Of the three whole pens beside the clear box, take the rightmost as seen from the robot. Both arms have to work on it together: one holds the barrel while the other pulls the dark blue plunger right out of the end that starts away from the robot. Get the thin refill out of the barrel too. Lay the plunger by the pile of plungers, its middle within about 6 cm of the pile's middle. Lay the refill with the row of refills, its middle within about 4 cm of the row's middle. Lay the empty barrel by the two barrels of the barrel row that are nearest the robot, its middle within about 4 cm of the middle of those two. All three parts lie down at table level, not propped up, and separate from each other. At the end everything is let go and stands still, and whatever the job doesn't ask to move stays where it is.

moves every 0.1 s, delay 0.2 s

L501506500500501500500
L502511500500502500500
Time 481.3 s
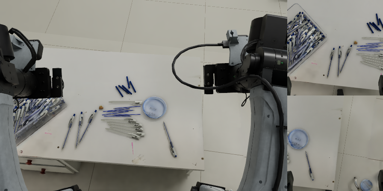C563 R549634324498589546600501503098 L431634323499589546600499504098

L504523499501504500492
L507529499503506500492
L510540499505510501480
L512546503506513500484
L515557506507516500475
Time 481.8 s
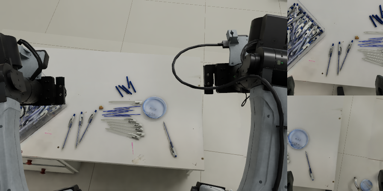C563 R549634324498589546600501503098 L432644321501590543600498502087

L517563509509518500483
L518566510510519500475
L518565512512519500484
L516557516513519500476
L516552517513518500484
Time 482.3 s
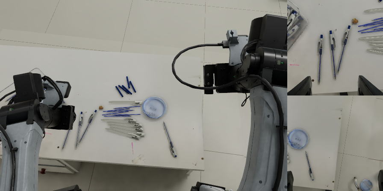C563 R549634324498589546600501503098 L437674317509592539599496486048

L514540518513516500483
L513535517512514500491
L510524515510511500495
L508516514509509499500
L506505512508507499500
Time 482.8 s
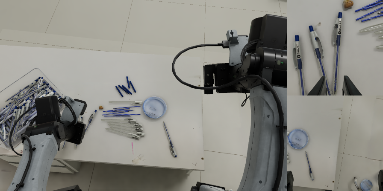C563 R549634324498589546600501503098 L442698317516589542595497470020

L506500509506506499500
L506498506504504498500
L506499503503503498500
L506500501502503498500
L506501500501503498500
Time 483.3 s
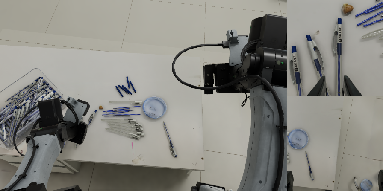C563 R549634324498589546600501503098 L442700320517587547594500466020

L505500499500503498500
L504500500
L502500500
hold
hold
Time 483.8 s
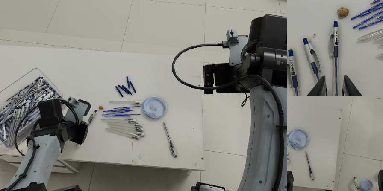C563 R549634324498589546600501503098 L443700320520586547593499463020

hold
hold
L500504500
L500508500
L500513501
L500516501
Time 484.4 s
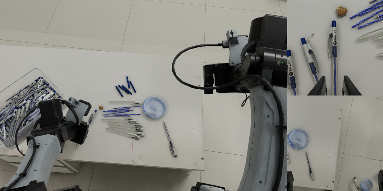C563 R549634324498589546600501503098 L444701320520586547593499463020

L500515501
L500511503
L499508504
L499508503
L499509502
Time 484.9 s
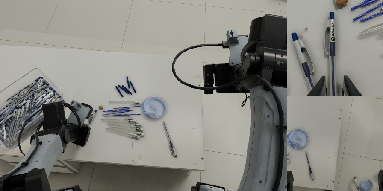C563 R549634324498589546600501503098 L444706320521587545593498462020

L499509501
L499507502
L499504502
L499502501
L499502500
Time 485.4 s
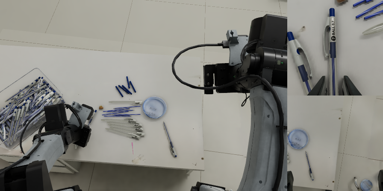C563 R549634324498589546600501503098 L444709320521586546592498462020

L499502499
L499502499
L499502498
L499502498
L499502498
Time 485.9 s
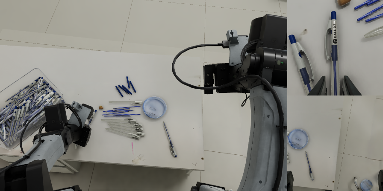C563 R549634324498589546600501503098 L444709321520586547592499462020

L499502498
L500502497
L500502498
L500502498
L499502497
L500502498
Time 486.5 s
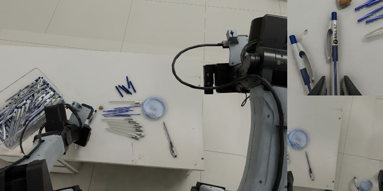C563 R549634324498589546600501503098 L444709321520585548593499462020

L500502497
L500502498
L500502498
R496503500500502500500 L500502498499500500480
R491506500499504500500 L500502498499500500480
R481512501498508501493 L501501498499500500493
R474515501499513501493 L501501499499500500494
R465521501499520501485 L501499499500501499494
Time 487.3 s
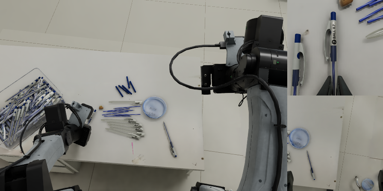C563 R547636324498590544600501503097 L444709321520585548593500463007

R460524502499526501489 L501497500
R456527504499531502483 L502492499501502498494
R456530506499536502489 L503486499501504498494
R456534508498538502483 L507478499504509496494
R455536508498539501489 L511470501508513494494
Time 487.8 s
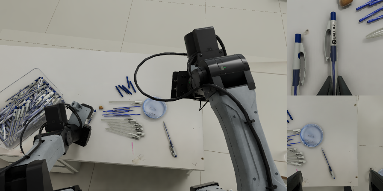C563 R527646323503593538599502487074 L444709321520586547593499463007

R455536507498539501483 L517463505513520491494
R454535506499539501489 L522457509519525488494
R453532507500538501484 L529456509522531486494
R451528507501537502489 L534457507525534484494
R452526506501535502483 L535458507525535484494
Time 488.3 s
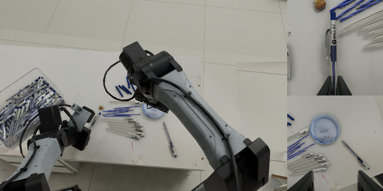C563 R505663325515596525587499451049 L448704317535582546585492449007

R454527504500534501489 L533459507526533484494
R462524501499530501487 L527463507523528487494
R469521498497526500492 L522466506521523489494
R482513495497519499500 L515471507517516492494
R489507494497514499500 L509475509514511493494
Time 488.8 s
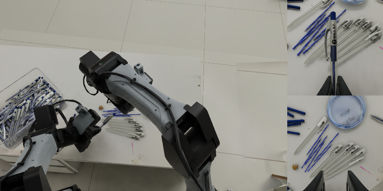C563 R483676329519596518564502423025 L459696315563565541561490421007

R498503492497509497500 L505478509511507495494
R502501492497505497500 L503480510510504496494
R505501493497503496500 L501481510510503497494
R506501493496501496500 L501482511509502497494
R506501493496501496500 L500484510508502498494
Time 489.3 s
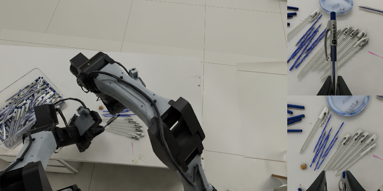C563 R478679329519597516552503415023 L462694315570560538553492415007

R505501493496501496500 L500488507506501499494
R505500494497500496500 L499492504504501500494
R503500496498500497500 L499496502
R502499497 L499499501
hold
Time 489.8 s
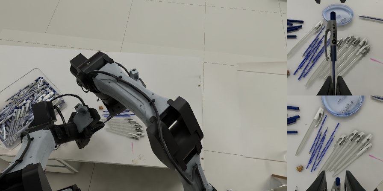C563 R479679328522597513551500414023 L462690317573555541551498414007

L500502499
L500502499
L500502499
L500502499
L500502499
L500502499
L500502499
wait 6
R498504501
R496507500
R495509500
R496508499
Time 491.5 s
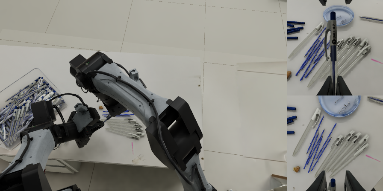C563 R479679327523597512551498414023 L462689317573555541551498414007

R498508499
R498510498
R498512498
R499512497
R500510497
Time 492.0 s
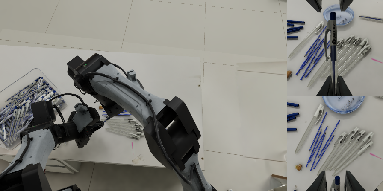C563 R477680327522597513552500414023 L462689317572555542551498414007

R502507498
R502506498
R503505498
R503505498
R503505498
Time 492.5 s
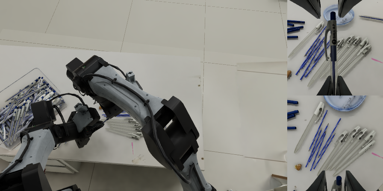C563 R476682327522597513552500414023 L462689317572555541551498414007

R502503499
hold
hold
hold
R500500500500500501495
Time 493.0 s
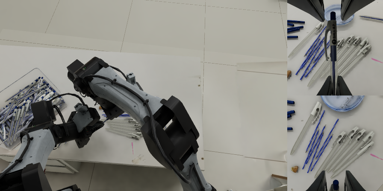C563 R477683327523597512552499414023 L462689317572555541551498414007

R500500500500500500495
R500499500500500500490
R500498500500500500491
R500498500500500501493
R500498500500500501495
R500499499500500500495
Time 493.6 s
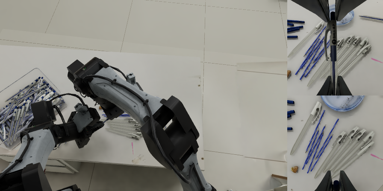C563 R477683327523597512552499414010 L462690317572555541551498414007

R499499499
hold
hold
hold
R500499500500500501505
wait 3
R501498501501500500500 L500501499
R503497502 L499503498499499500494
R507495504502501498500 L498505497497498501494
R511494506503501497500 L497508495496498502494
R514491508504501496500 L495510495495497503494
R518489510505502494500 L493512494494497504494
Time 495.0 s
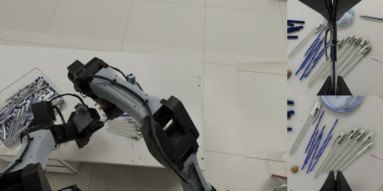C563 R477683327523597512551498414004 L462690317572555542551498414007

R523486513506502493500 L492514492493496504494
R528482516506502492500 L490516490492496505494
R535477519507503491500 L488517488490495506494
R539473521507503491500 L487516488490496506494
R536469520508501491500 L488512489492497506494
R530468517507500493500 L490509490494498505494
R524471513505499494500 L491505493496499504494
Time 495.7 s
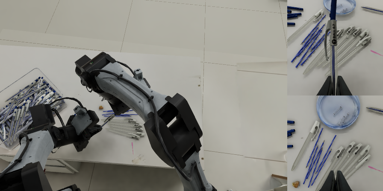C563 R485681331529595513547498412004 L459693315569561540555493416007

R521475510504498495500 L492504494497499504494
R517480507503498496500 L494502497499499503494
R513484504503498496500 L495500499
R508486502502498497500 L496499500
R506487502502498498500 L497499500
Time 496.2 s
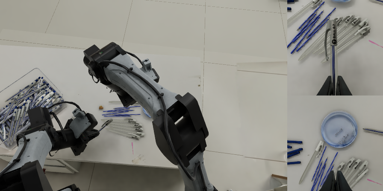C563 R492675335534592517546499411004 L457696312566565537556490418007

R505488502 L498499501
R505489502 L498498501
R505489502 L498498501
R504490502 L498498501
R503492501 L499499501
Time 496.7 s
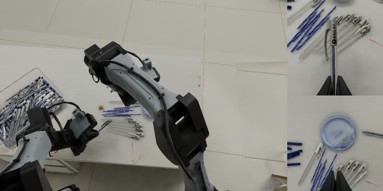C563 R493674335535592517547498412004 L457696311566566537557490418007

R502496500
hold
hold
hold
hold
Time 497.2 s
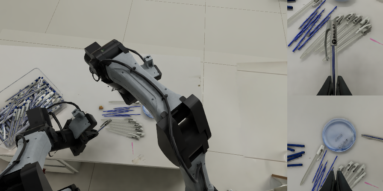C563 R494672336536591519548500412004 L456696312565566538557491418007

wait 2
R499506503499502503500 L500500503500503502494
R499510505498503505500 L501501506499505503494
R497521511496506511500 L502503513499511507494
R494532516493507517500 L504506519499516509494
R490543519491509522500 L505508522499520512494
R487549521490509525500 L504510522498522513494
R482555522489509526500 L504511521498523514494
R480556522488508527500 L503512519497523515494
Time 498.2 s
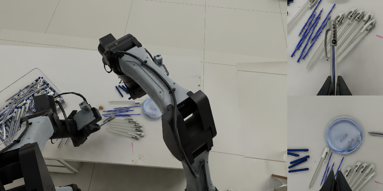C563 R496677341524596513538503408004 L458697318564572527543496410007

R479555523489508528500 L504512517497523515494
R479552521490508528500 L503512515496523514494
R480540514492505522500 L502510508496517511494
R480536511493503519500 L501510504495514509494
R482533509494503516500 L501509501495512508494
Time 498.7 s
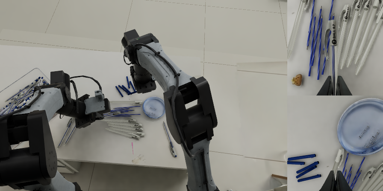C563 R496693350497600501524501403004 L460700329556582510515502401007

R484534508495502514500 L501509504495511507494
R487529504495502511500 L501508501496508505494
R490527502496501508500 L501507498496506503494
R490526500496500506500 L501506496496504502494
R491527499496500505500 L501505498496503502494
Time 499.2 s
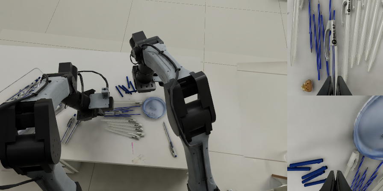C563 R493700354483599498520501402004 L460702332549587503502502400007

R492528498496500505500 L502504498496503502494
R493527497496500504500 L502504499496503501494
R494523498497500504500 L502504498496502501494
R494522499497500504500 L501505497496502500494
R494524498497500503500 L501505497496501500494
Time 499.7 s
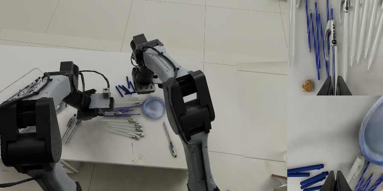C563 R492704354481598497519501402004 L460702332547588501499501400007

R494523497496500503500 L502505497496501500494
R495522496496500503500 L502504498497501500494
R495519496496500503500 L501501498
R495517496496500503500
R495516497496500503500
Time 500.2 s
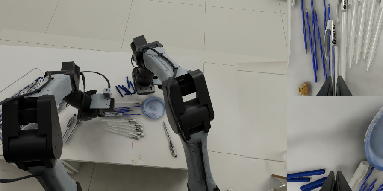C563 R492706355480598498519502402004 L461703331547588498498498400007

R495516496496500503500
R496514497497500502500
R497509498
R497503499
R498502499
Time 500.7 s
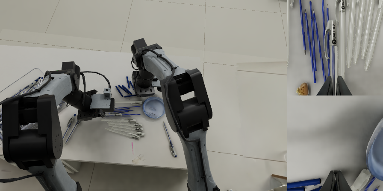C563 R491709354479598495519499402004 L461703331547588497498498400007

R499502499
R500502499
R500502499
R500502499499500500514
R501502499499500500513
R501502498499500500509
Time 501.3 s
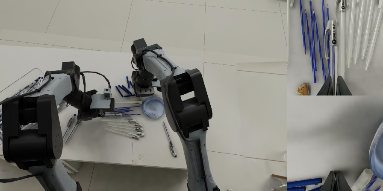C563 R491709354478598496519500402006 L461703331547588497498498400007

R501502497
R501502497
R502502497
R502502497 L501500500500500502494
R501502497 L501501500500500504494
R501499497 L503500501500499509494
R501497497 L504499501501499514494
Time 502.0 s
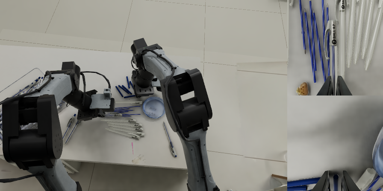C563 R491709355478597496519500402016 L461703331547588497497498400007

R503486497 L503494502501499518494
R505476496 L501488504503498520494
R514465497500500499515 L498481505504497520494
R523455500502500500515 L496477503504496519494
R523452505505500501508 L495480501502496516494
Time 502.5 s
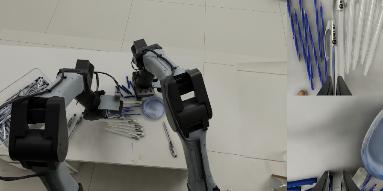C563 R492709352479597492519496402019 L463704330530595494494496400007

R528446507508500502522 L495482500501496514494
R530445506509499503522 L496483499501496514494
R534446504508498502512 L497482498501496515494
R534452501507498502509 L499479498502497516494
R530458498506498501509 L499477498502497518494
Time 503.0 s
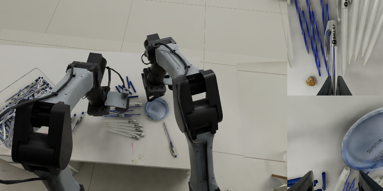C563 R503701351479597490517493402052 L464699332512599496495497400007

R517465499506497501505 L494481498502496513494
R508470500506497501500 L488485497502496508494
R502475501506497501500 L480494496501496498494
R501476503506498501500 L475499498501496490494
R500476504507499501500 L474503498501498484494
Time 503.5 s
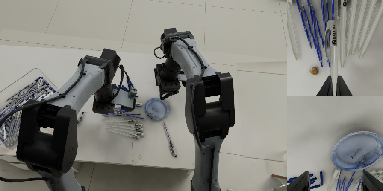C563 R512695350478597489518493402060 L465694332497600497495497400007

R499476505507499501500 L479507498502500480494
R499478505507499501500 L484508499503503479494
R500484505505500501500 L486508500504504478494
R500492504503500500500 L485507502504504480494
R499498504 L486508501504504482494
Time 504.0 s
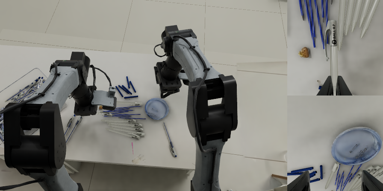C563 R512690350478597493519497402060 L452697331514599495501495400007

R499500503 L493508499502504486494
R501501502 L495506498501504489494
R501502501 L495503497501503491494
R501502501 L493502497500502492494
R500502500 L494500498500501494494
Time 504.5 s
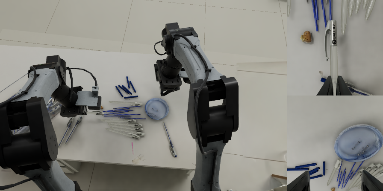C563 R512688351478597495519499402060 L444699332529596498499498400007

R500502500 L497497498500501494494
R500502500 L499494499500501495494
R501502501 L499492498500501495494
R501502501 L499492498499500496494
R501502501 L501493497499500496494
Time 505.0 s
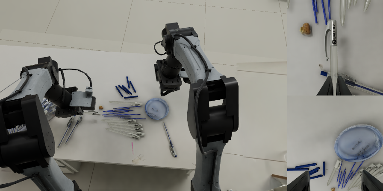C563 R512688351478597495519499402060 L441699332533595498498499400007

R500502500 L503493496499500496494
L503495496499500496494
L503496497499499496494
L503496498499499497494
L503496498499499497494
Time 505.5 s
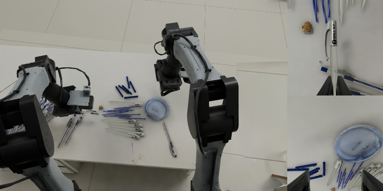C563 R512688351478597495519499402060 L440697331533594497497498400007

L503497498499499497494
L504498498500499497494
L503498499
L502499499
L501499498
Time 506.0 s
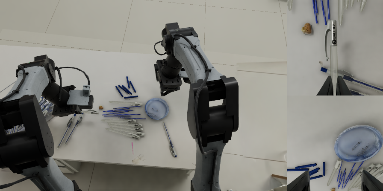C563 R512688351478597495519499402060 L440697331535594497497498400007

hold
hold
hold
hold
hold
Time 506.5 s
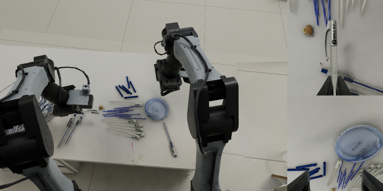C563 R512688351478597495519499402060 L441696331536593498498498400007

hold
hold
hold
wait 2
L507500497500502499494
L514502492500504498494
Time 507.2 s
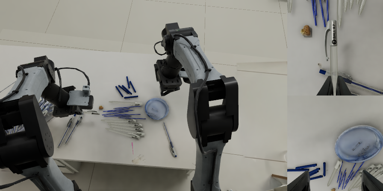C563 R512688351478597495519499402060 L441697331536593497498498400007

L526504485499507496494
L536504482500509495494
L540504483501510494494
L540504484502510493494
L539505484502509493494
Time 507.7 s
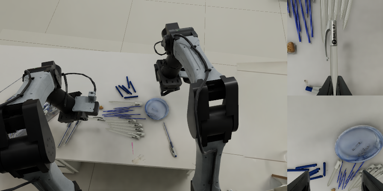C563 R512688351478597495519499402060 L448698324539592492492495400007

L540506484502509493494
L531504490502507494494
L531504491502506494494
L532505490502506494494
L533506487501506494494
